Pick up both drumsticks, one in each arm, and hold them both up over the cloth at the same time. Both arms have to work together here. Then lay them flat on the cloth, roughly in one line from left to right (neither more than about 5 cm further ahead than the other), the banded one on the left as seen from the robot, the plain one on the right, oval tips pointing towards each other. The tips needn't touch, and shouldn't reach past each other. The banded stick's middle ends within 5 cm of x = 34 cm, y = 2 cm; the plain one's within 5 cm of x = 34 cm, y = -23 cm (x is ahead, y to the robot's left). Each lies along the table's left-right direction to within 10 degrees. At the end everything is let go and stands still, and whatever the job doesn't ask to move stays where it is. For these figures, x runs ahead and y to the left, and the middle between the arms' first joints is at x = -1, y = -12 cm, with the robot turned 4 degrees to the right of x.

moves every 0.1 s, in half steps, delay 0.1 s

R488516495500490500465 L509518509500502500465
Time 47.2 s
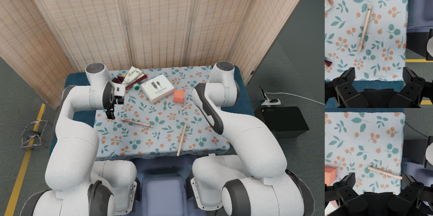C560 R563721375499600497504497400085e569633259 L439717372500600500503500400085e444634253

R477532488500478500465 L517534515500506500465
R459560481500464502469 L532566529500510500469
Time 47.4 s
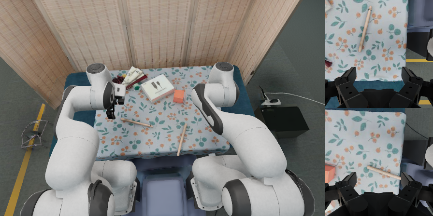C560 R562723374499600497510497401076e570633259 L440719372499600500502500400076e444633255

R452572476500456502479 L537580537500510500479
R448580474500454502489 L539588539500510498489
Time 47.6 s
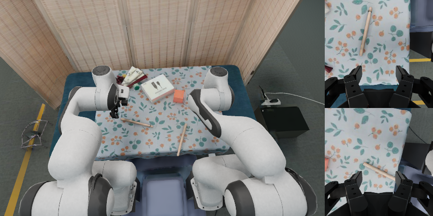C560 R557729372499600496525497403056e572633260 L443726375499600499498499400056e443631260

R450580476500452502500 L537586537500512498500
R453580480498452502500 L536584533502512498500
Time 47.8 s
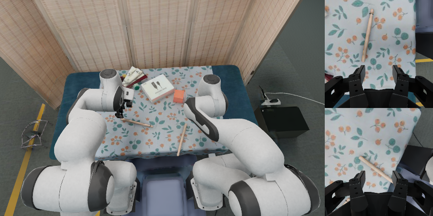C560 R552737369500600496542497409050e574633261 L447735379500600499494499400050e443628268

R455582481498452502500 L536588533502512500500
R457584481500454502500 L534590531500512500500
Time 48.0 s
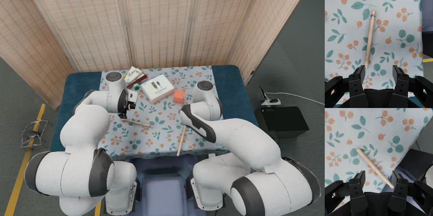C560 R547746367500600495558496419050e575631266 L451744382500600500489500401050e443626277

R459584481500454502500 L530590530500512500500
R465588481498452502500 L526590528500512500500
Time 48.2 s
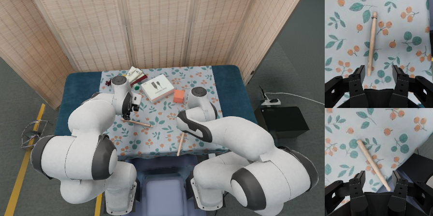C560 R543755364501600495572496431050e575629273 L454754385500600499485499401050e444626288

R467590485498452500500 L522592524500512500500
R477586490500456500500 L517588519500510500500
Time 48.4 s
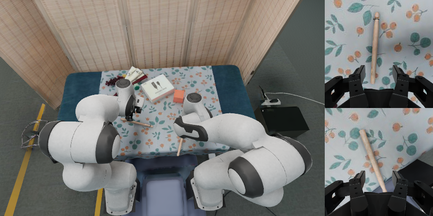C560 R539764362501600494584496445050e573627282 L457764388500600499480499402050e445626299

R485578493500462500500 L513580517502508498500
R494556498498472502500 L507556509502508500500
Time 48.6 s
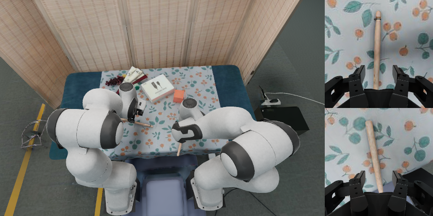C560 R537773360502600495591496459050e569626292 L458773389500600499477499403050e446628309

R498540500498480500500 L504540504
R498516502500490500500 L502516502
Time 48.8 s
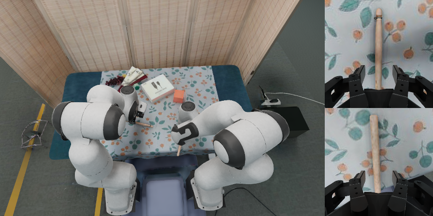C560 R536778360503600494595496468050e565626300 L459779390500600500475500403050e446630315

R498504500 L500504502
hold
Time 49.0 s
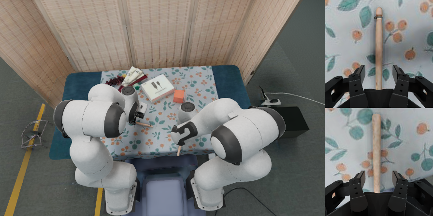C560 R536780360503600494596496471050e564626302 L459780390500600500474500403050e446630317

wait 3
R500518500 L500518500
R498532500 L500532500500502500500
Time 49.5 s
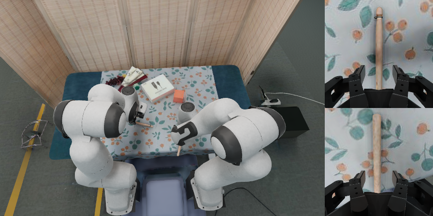C560 R536780360503600494596496471050e564626303 L459780390500600500474500403050e446631317

R496538502 L502538502
R496528504502500502500 L502528502
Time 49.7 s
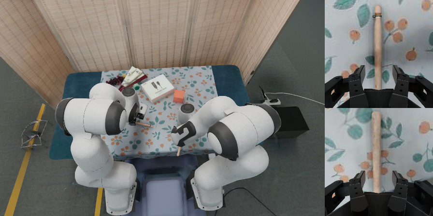C560 R536784360503600494596495471050e562627307 L459784390500600500474500404050e446632320

R496518504 L502518502
R498518500 L502516502
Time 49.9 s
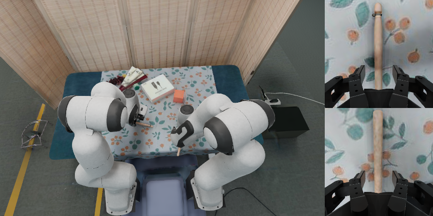C560 R536786360502600495596496471050e560627310 L459786390500600500473500404050e446633323

R498518500 L500518502
R498516504 L500516504
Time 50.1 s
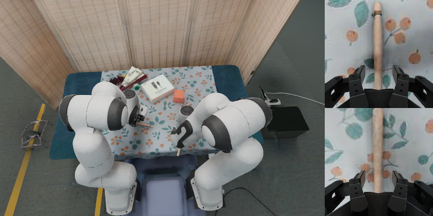C560 R536787360502600495596496471050e559628312 L459788390500600500473500404050e447634325

R500516502 L502514502
R500516502 L502512502
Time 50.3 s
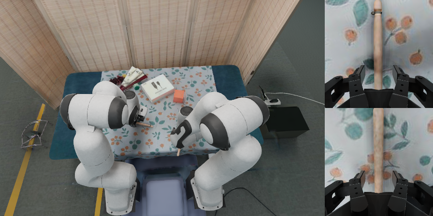C560 R536789360502600495596496471050e557629314 L459789390500600500473500404050e447634326

R500510502500500500460 L502508502500500498460
R498504502500500500460 L500504504500500498460
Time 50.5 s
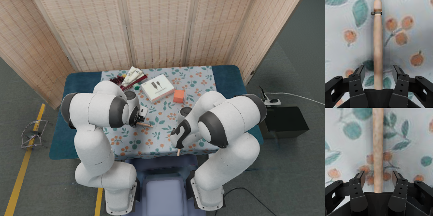C560 R536790360502600495596496471048e557629316 L459790390500600500473500404048e447635327

R500502502500500500460 L500502502500500500460
R500502500500500500464 L502502500500500500464
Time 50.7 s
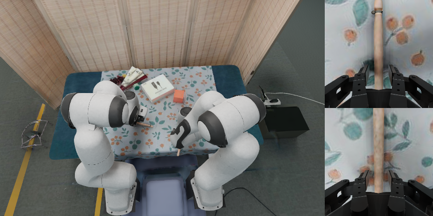C560 R536790360502600495596497471031e556629316 L459790390500600500473500404031e447635327

R500502500500500500474 L502502500500500500474
R500502500500500500483 L500502500500500500484
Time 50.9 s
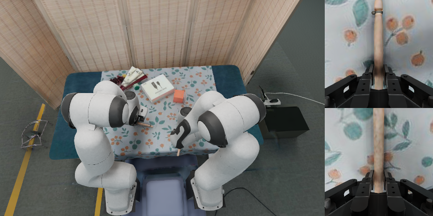C560 R535790360502600495596497471017e556629316 L459790390500600500473500404016e447635327

R500502500500500500484 L500502500500500500484
R500488502500500500484 L500488500500500500484
R498472504 L500474500
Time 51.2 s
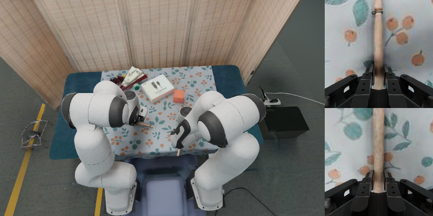C560 R535790360502600495596497471016e557629316 L459790390500600500473500404016e447635327

R495446508500512500490 L500450496498498500490
R495430512500524500490 L501438490498494498490
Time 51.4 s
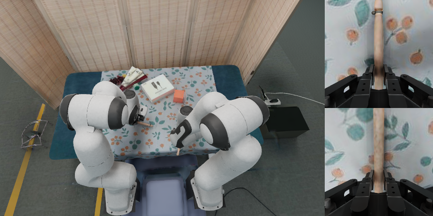C560 R535787361502600495595497469016e559628312 L459787390500600500474500404016e447633324

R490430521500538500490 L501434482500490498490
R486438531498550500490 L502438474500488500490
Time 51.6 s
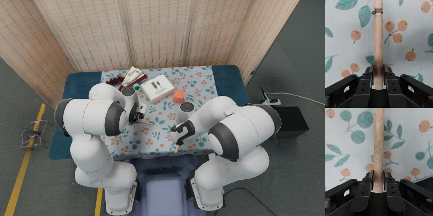C560 R534779363501600495591497458016e563626303 L459780389500600500477500403014e446630316

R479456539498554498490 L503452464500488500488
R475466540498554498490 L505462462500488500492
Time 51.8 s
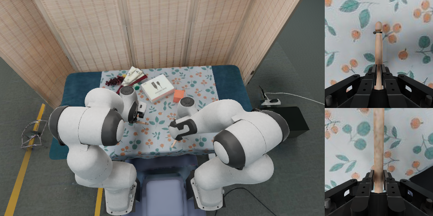C560 R532773366500600495580497441016e565626299 L459774386500600500481500402005e446628308

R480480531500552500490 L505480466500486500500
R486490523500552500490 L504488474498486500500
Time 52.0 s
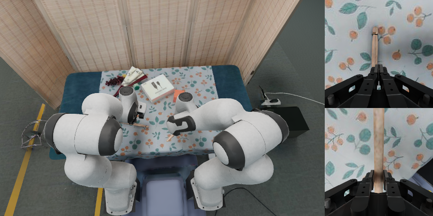C560 R530770370499600495566497425016e565626298 L459770382500600500486500401001e446626301

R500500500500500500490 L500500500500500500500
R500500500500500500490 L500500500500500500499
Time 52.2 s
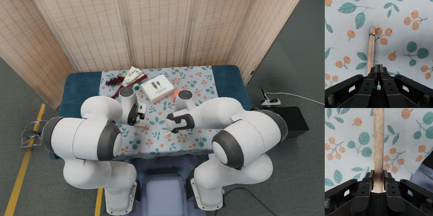C560 R529769372499600495557497418016e564626299 L459769380500600500489500401001e446626299

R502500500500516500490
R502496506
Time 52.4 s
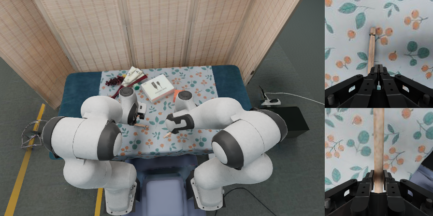C560 R529769371499600495555497417016e564626299 L459769381500600500490500401001e446626299

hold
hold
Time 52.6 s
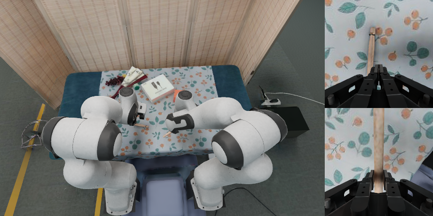C560 R529769372499600495554497416016e564626299 L459769381500600500490500401001e446626299

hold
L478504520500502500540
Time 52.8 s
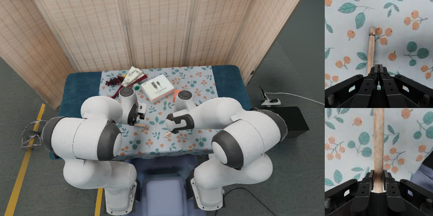C560 R529769372499600495554497416016e564626299 L459769381500600500490500401001e446626299

L457510541500506500540
L455512543500506500540
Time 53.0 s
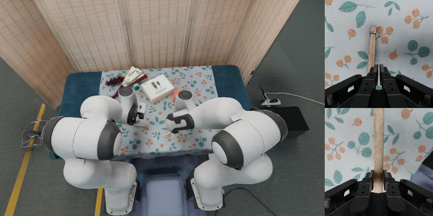C560 R529769372499600495554497416016e564626299 L457770383500600500489500401009e445626300

L476540526500504500536
L495556510500506500527
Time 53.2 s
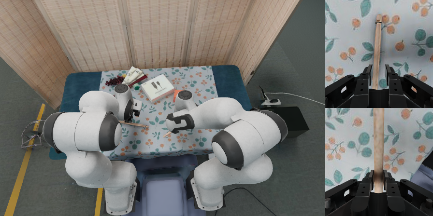C560 R529769372499600495554497416016e564626299 L452772387500600499487499401028e444627306

L493560510502506500517
L493546512502504500508
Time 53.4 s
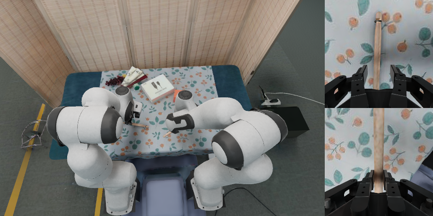C560 R529769372499600495554497416016e564626299 L452778387500600499485499401046e444629312

L495532508
L500532502500502500500
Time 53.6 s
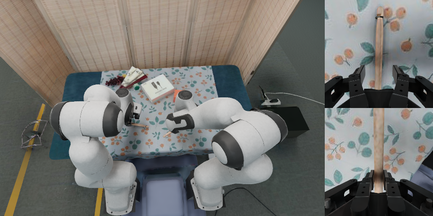C560 R529769372499600495554497416016e564626299 L451782388500600500484500401050e444630317

L500528504
L500522504500502500500
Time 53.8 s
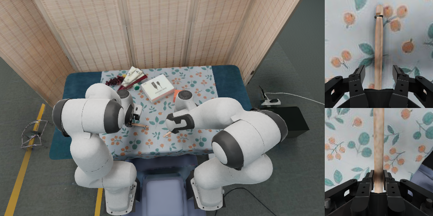C560 R529769372499600495554497416016e564626299 L451785388500600500483500401050e444632320

L500512504
L498512504
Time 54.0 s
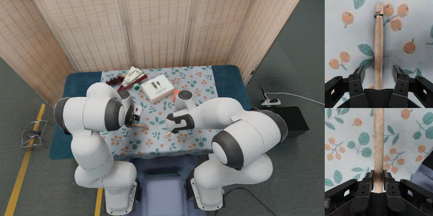C560 R529769372499600495554497416016e564626299 L451787388500600499483499402050e444633322

L498514502502502500500
L498518502
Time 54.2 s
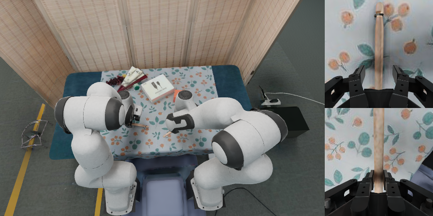C560 R529769372499600495554497416016e564626299 L451788388500600499482499402050e444633323

L500518502
L500512502
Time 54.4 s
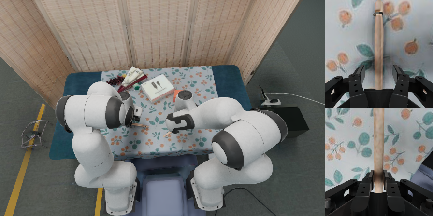C560 R529769372499600495554497416016e564626299 L451789388500600500482500402050e444634325

L500506504500502500460
L500502504500502500460
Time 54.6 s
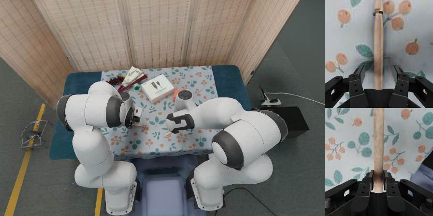C560 R529769372499600495554497416016e564626299 L451790388500600500481500402048e444634326

L500502502500500500460
L500502500500500500464
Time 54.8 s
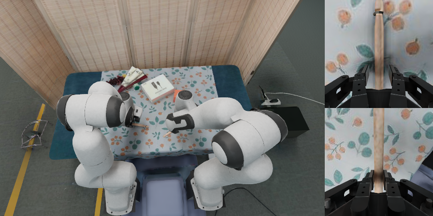C560 R529769372499600495554497416016e564626299 L451790388500600500481500402031e444634326

L500502500500500500474
L500502500500500500484
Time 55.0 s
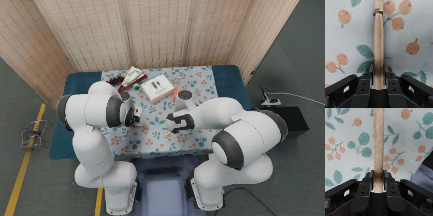C560 R529769372499600495554497416016e564626299 L451790388500600500481500402016e444634326

L500502500500500500485
L500502500500500500485
L500502500
L500502500
L500502500
L500484500500496500490
L500464500500492500490
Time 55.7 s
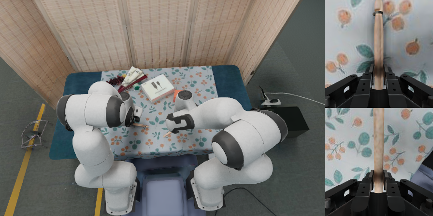C560 R529769372499600495554497416016e564626299 L451790388500600500482500402016e444634325

L505430492500488500490
L509408483500484500490
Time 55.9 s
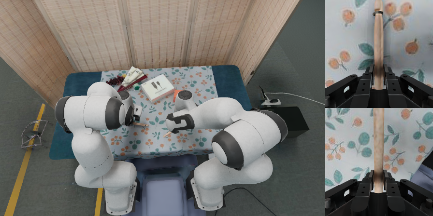C560 R529769372499600495554497416016e564626299 L451786388500600500485500401016e444632321

L519418467500482500490
L523436460500484500490
